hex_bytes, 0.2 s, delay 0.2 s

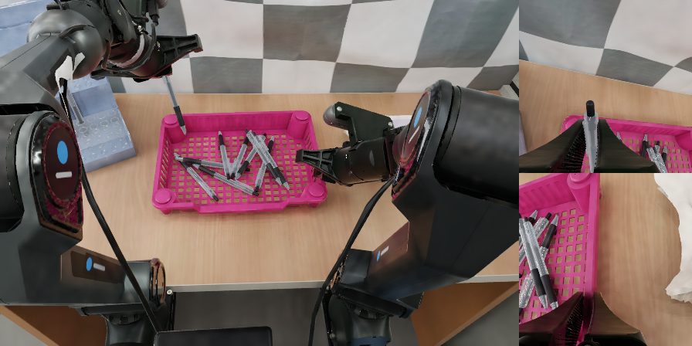R 122 537 434, -35 80 49, 93 37 6, 7. L -151 395 531, 12 75 65, 96 -25 12, 9. Camera 581, 2 78 62, 100 -2 0

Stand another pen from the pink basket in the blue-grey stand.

800800800800800800FD37AF5A48739B09B78A6F49
